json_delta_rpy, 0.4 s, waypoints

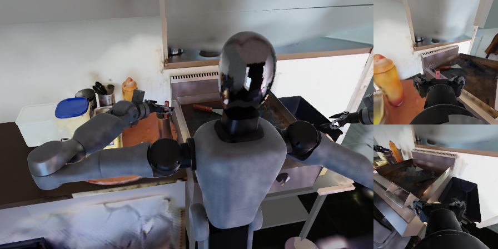R 298 -576 83, 68 41 -61, 51 -86 1, 102. L 501 159 146, 68 -62 -38, -67 -74 1, 102. Camera -604 275 881, 78 -15 -61, -19 -98 0

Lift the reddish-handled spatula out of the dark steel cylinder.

{"left": {"position": {"x": 0.6, "y": -4.8, "z": -3.8}, "rotation": {"roll": 0.1, "pitch": 0.1, "yaw": -0.2}}}
